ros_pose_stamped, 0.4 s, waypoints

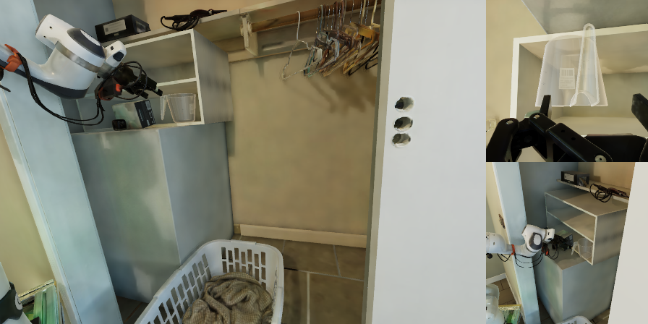R 509 323 132, 86 19 -48, -22 98 0, 83. Camera 152 -517 19, 69 69 -22, 70 -71 -8
pose: {position: {x: 0.5091, y: 0.3230, z: 0.1321}, orientation: {x: -0.096, y: 0.853, z: 0.056, w: 0.509}}
gripper: {position: 0.0834}

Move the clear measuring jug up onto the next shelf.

pose: {position: {x: 0.5481, y: 0.3320, z: 0.1180}, orientation: {x: -0.069, y: 0.855, z: 0.041, w: 0.513}}
